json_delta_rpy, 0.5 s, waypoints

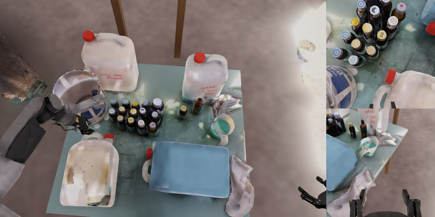R 262 -532 292, 71 40 -58, 50 -86 2, 70. L 443 307 193, 11 -22 -97, -89 -46 0, 34. Camera 146 -30 1109, 41 3 -91, 8 -100 0

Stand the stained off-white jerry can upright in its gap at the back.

{"left": {"position": {"x": 5.5, "y": 8.4, "z": -61.5}, "rotation": {"roll": 19.8, "pitch": 18.3, "yaw": -20.0}, "grip": 0.47}}
